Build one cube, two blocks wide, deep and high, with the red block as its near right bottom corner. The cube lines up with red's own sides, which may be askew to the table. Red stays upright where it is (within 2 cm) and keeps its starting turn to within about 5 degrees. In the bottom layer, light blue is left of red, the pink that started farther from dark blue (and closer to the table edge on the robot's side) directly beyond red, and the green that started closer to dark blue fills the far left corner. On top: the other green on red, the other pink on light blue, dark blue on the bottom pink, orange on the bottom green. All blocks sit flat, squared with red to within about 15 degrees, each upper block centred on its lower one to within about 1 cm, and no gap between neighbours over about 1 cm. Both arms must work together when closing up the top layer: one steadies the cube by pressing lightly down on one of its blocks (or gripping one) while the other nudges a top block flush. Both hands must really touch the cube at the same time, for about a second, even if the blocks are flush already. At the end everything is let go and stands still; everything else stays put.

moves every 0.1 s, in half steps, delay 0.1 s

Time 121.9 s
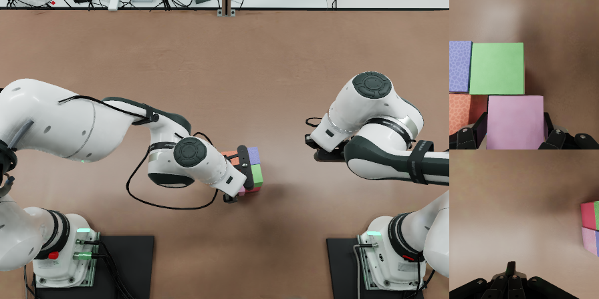C569 R572715333500600500400500502000e648588262 L507734310530595503513499401070e402596296

hold
hold
R482498502496498500500 L498484500
R462498504492496500500 L498470500
R434498509488496500500 L498462500504498506500
R412500513482496498500 L496460504508498510500
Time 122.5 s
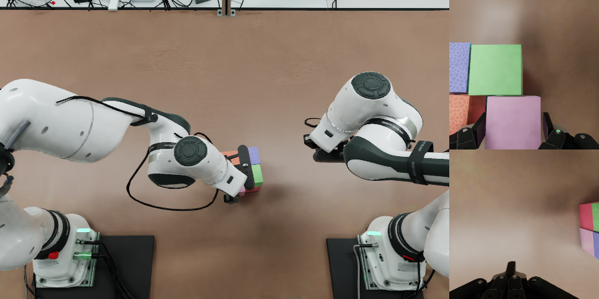C569 R570714333500600501400500501000e647588263 L507733309530595503513499401069e402596296

R400504517476494496500 L496464502512496524500
R396510521474494494500 L498470498516494534500
R394512525474492494500 L504476494519492540500
R394514527474490494500 L510480494523492544500
R394514525474490496500 L514490498532494534500
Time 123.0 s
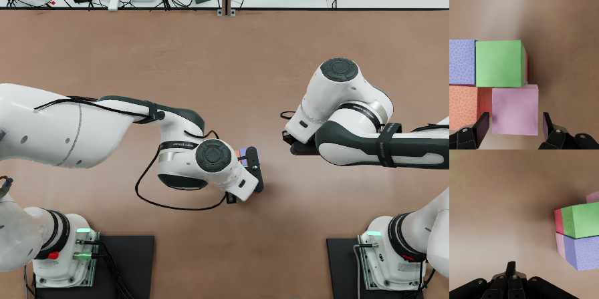C569 R554712334500600492400500499000e635587272 L504726308510599510513509401069e401594291

R394512523474490496500 L520504502538494525500
R394510523474490498500 L522526500544496515500
R392510523474490498500 L520538498548496509500
R392510523474490498500 L520542502546498505500
R390510521476490498500 L520538506542498503500
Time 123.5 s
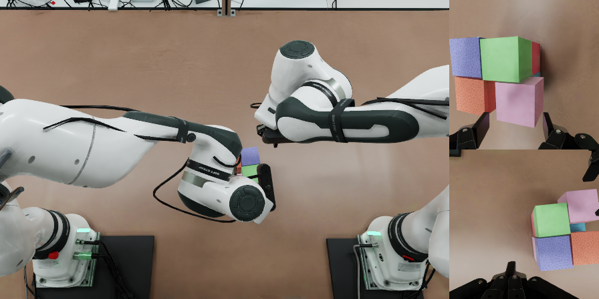C569 R536712336502598480400501495000e618589283 L504724307494593536512536407069e407597288

R388512521476490498500 L520534518528498502500
R388512519476490498500 L520530528516498498500
R388514517474490500500 L520524530510498496500
R388516517472490500500 L518520528506498496500
R398526507474492500500 L518516518506500496500
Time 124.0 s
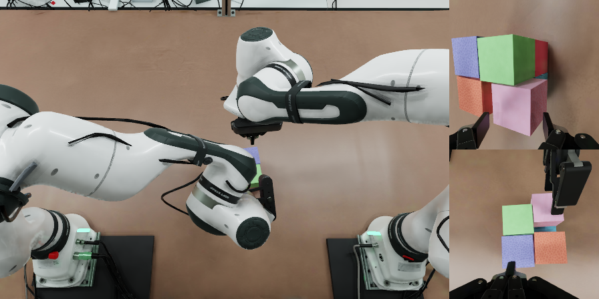C569 R519711338505595470400502491000e603595291 L504728308491588547511548413069e413600287

R408534497474492500500 L518516510506502496500
R436532497480494502500 L518516508506502496500
R458534485484494502500 L518516506506502496500
R474532478488496504500 L516516504
R484526476490498504500 L514514500
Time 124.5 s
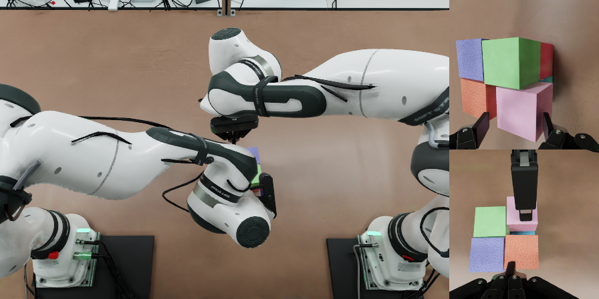C569 R506715336507592462401502487000e592603297 L505728309492587549512550414069e414600288

R488526476490498504500 L510510500
R492530478492500504500 L506504500
R496534480492500504500
R496534484494502504500 L500496502
R496534490494502504500 L498496500
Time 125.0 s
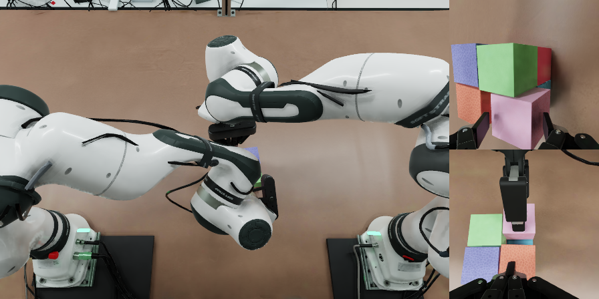C569 R505716332508591460401502486000e591604297 L507730309492586550512550414069e416602288

R494536494494502504500 L498496500
R494534496496502504500 L496496500
R492536498496502506500 L496496500
R492534498496502506500 L496496500
R492530498494502504500 L496496500
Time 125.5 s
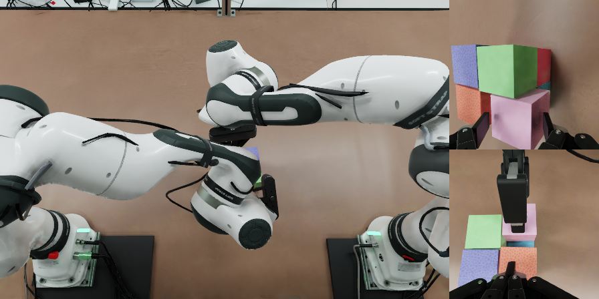C569 R506719331508591460401503486000e591604297 L507730309493587550512550414069e416602288

R492526498494500504500 L496496500
R490524500494500504500 L496496500
R490522500494500506500 L496496500
R490520500494500506500 L496496500
R492520502496500504500 L494498500
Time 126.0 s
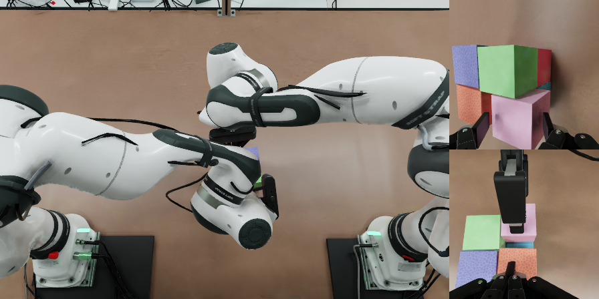C569 R505720330507591460401502486000e590604298 L507730309493587550512550414069e416602288

R496514506 L494498500
R498508506 L494500500
R498500506 L496500500
R498494504
R498492502
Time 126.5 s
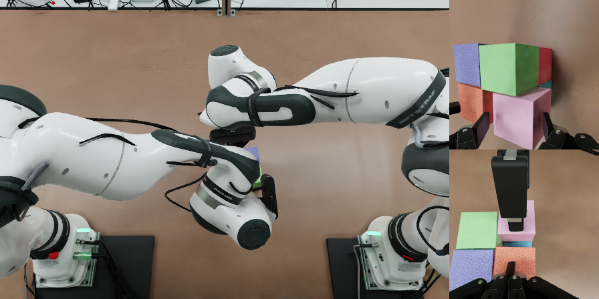C569 R505723330506591458401500486000e589605299 L506730309493586550512551415069e415601288

R498494500
R500496498
R500496498
R502498498
R502498498
R502498496
R502498496
R502504496
R502510496
R502514498500502500500
R502520498
R502522498
R500524498
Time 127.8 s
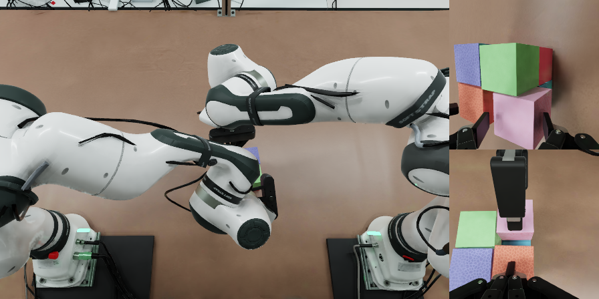C569 R505723331506591458401500486000e589606299 L506730310493586550512550414069e415601288

R500524498
R500522500
R498522500
R498522500
R498520500 L500502502
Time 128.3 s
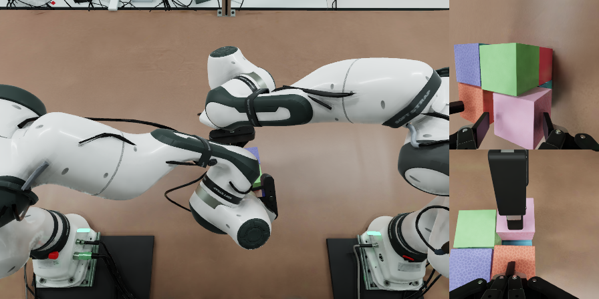C569 R505725330506590458401501487000e588606299 L506730310493586550512550414069e415601288

R498520500 L498502508
R498516500 L498502510
R498514500 L498502512
R498514498 L498500512
R498514500 L498500512
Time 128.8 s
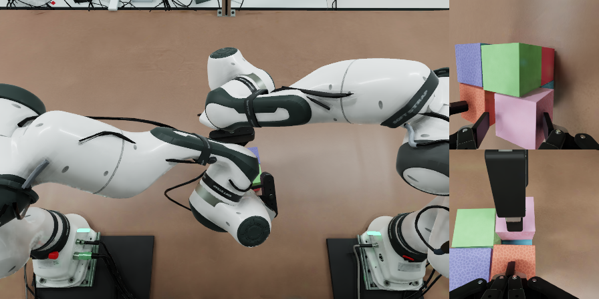C569 R505726331506591458401501487000e588607299 L506730311493587550512550414069e415601288

R500512498 L498500512
R502508498 L498500512
R504506500 L498500512
R504504500 L496500514
R504504498 L496500514
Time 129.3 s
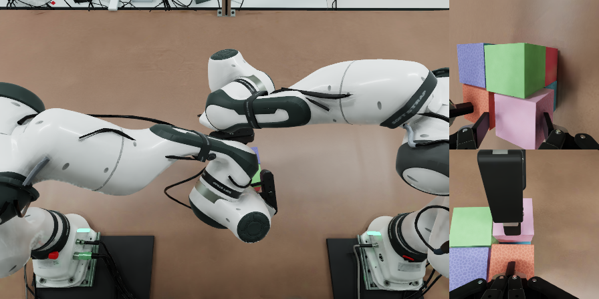C569 R504727331505591458401500487000e588607299 L506730312493587549512550414069e415601289

R504504498 L496500516
R502504498 L496500516
R502504498 L498498516
R502502498 L498498516
R502502498 L498498518
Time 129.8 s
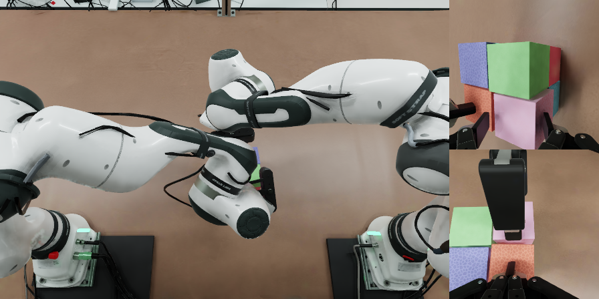C569 R504727331505591458401500487000e588607300 L506730314492587549512549414069e414601290

R502502498 L498498516
R502502498 L498498512
R502502498 L498498510
R502502498 L498498508
R502502498 L498496508
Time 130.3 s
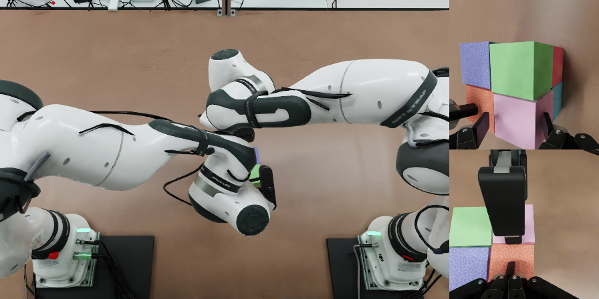C569 R504727331505591458401500487000e588607300 L505730315492587549512549414069e414601290

R502502498 L500496506
R502502498 L500498504
R502502498
R502502498
R502502498
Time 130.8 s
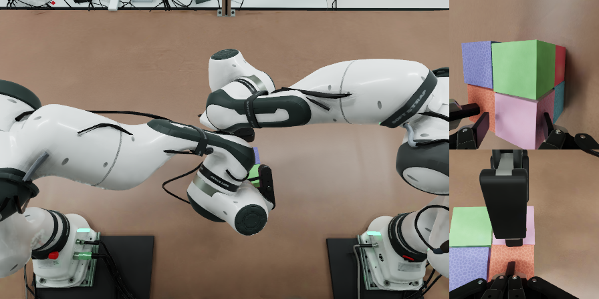C569 R504727331505591458401500487000e588607300 L505730316493587549512550414069e414601290

R502502498
R502502498
R502502498
R502502498
R502502498
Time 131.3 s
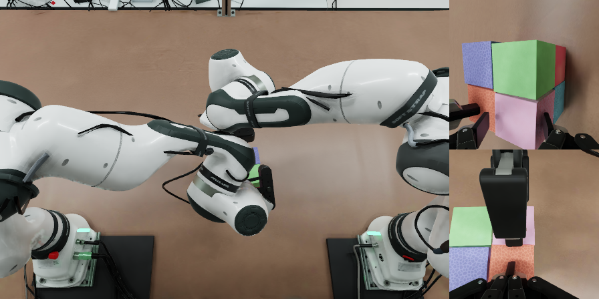C569 R504727331505591458401500487000e588607300 L505730316493587550511550414069e414601289

R502502498
R502502498
R502484502500500500540 L504492484500498500520
R502464506500500500540 L506484466500498500520
R498442524506500500540 L509466446494498498519
R499422540512500500540 L509450430488498498505
R497408560522500500540 L505434428476496498500
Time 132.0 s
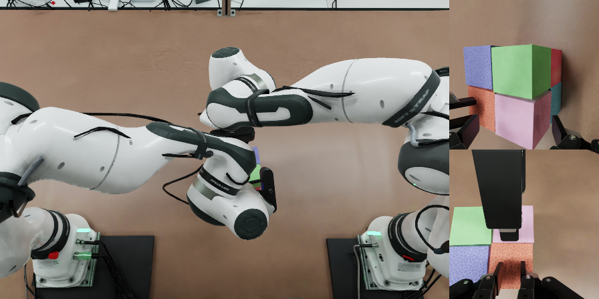C569 R504725332504591459401499488031e589606299 L507728313495587549511550414089e413600288

R497400576530498500540 L499422434470498500500
R499402582534500498540 L497416444466498500500
R497408586536500498528 L497416450464498500500
R499428572530502496516 L495434460468498500500
R501448554522502496500 L496456466474500502500
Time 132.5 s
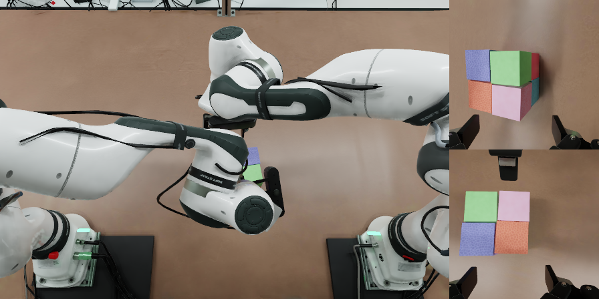C569 R502711343501597474401497485089e593602297 L508711302498594533514533407089e404594284

R503462542518504494500 L496476470480500502500
R502470536516504494500 L496488470482500504500
R502470532514504494500 L496492470484500504500
R502468532514504494500 L496490470484500504500
R504468528512504494500 L496492474486500504500
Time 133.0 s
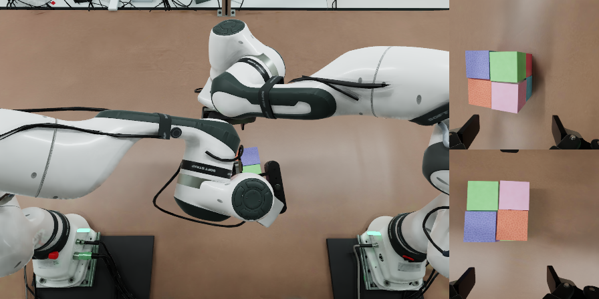C569 R501709346500598478401497485089e594601296 L509707300499596527514527405089e400592282

R504468526512504494500 L498490476486500504500
R504470524510502492500 L498488478486500504500
R504470522510502492500 L498492480488498504500
R506472520510504492500 L496494482490498504500
R506472520510504492500 L496496482490500504500
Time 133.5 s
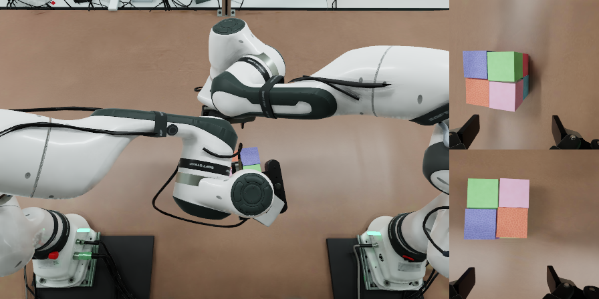C569 R501709347500598479401497485089e594601296 L509705299499597525514524404089e399592282

R506476514506502494500 L496498480490500506500
R506482506504502494500 L496498480490500506500
R506490502 L496500482490498506500
R504498500 L500500486492500504500
L502500492
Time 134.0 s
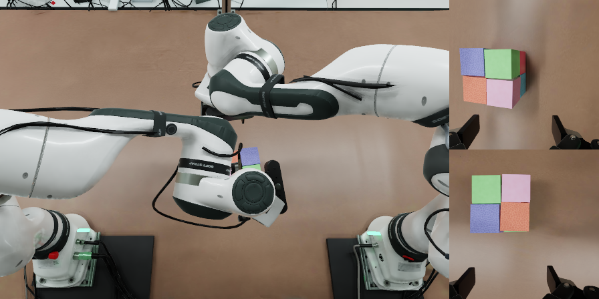C569 R502705350503599483401501487089e594601295 L508705297497598522514522403089e399592282

R502504500 L502504496
L502504498
L504506498
L504506498
L504506498
L504504498
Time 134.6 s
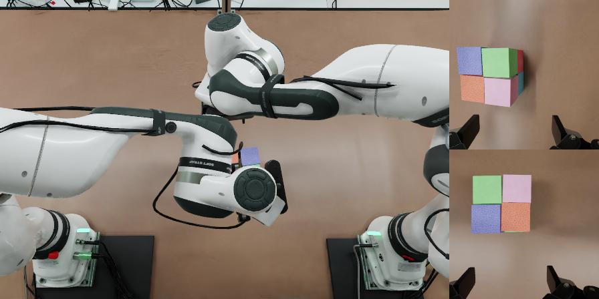C569 R502705350503599483401501487089e594601295 L508705297497598520513521403089e399592282

L504502500
hold
hold
hold
hold
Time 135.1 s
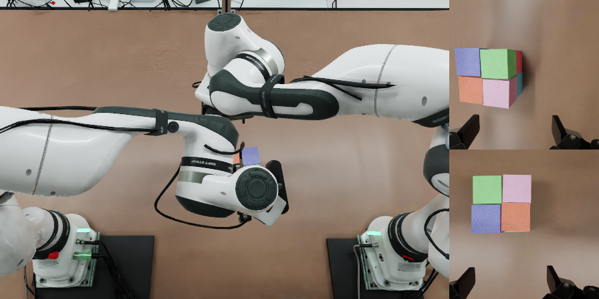C569 R502705350503599483401501487089e594601295 L508705297497598520513520403089e400592283

hold
hold
hold
hold
hold
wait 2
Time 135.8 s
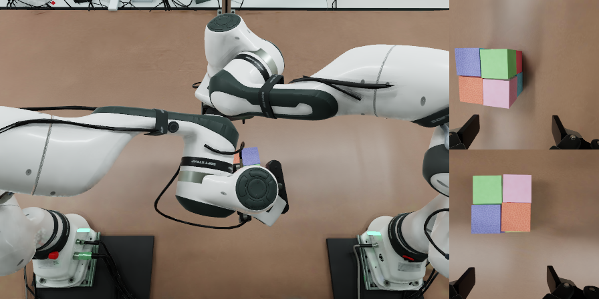C569 R502705350503599483401501487089e594601295 L508705297497598520513520403089e400592283

hold
hold
hold
hold
hold
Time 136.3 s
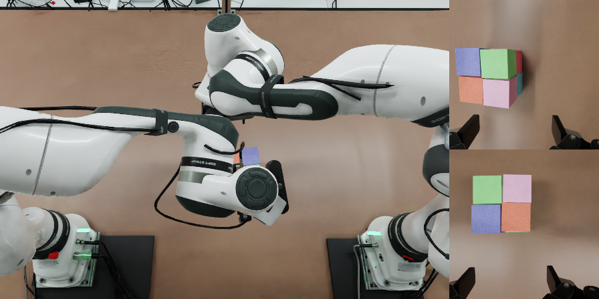C569 R502705350503599483401501487089e594601295 L508705297497598520513520403089e400592283

hold
hold
hold
hold
hold
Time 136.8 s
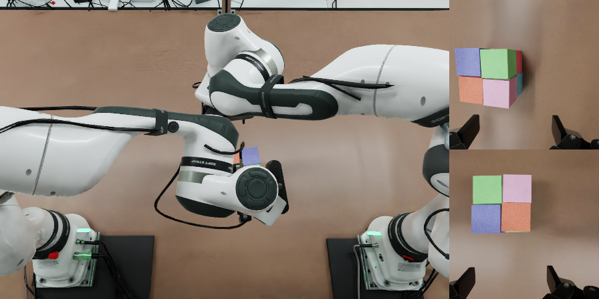C569 R502705350503599483401501487089e594601295 L508705297497598520513520403089e400592283

done
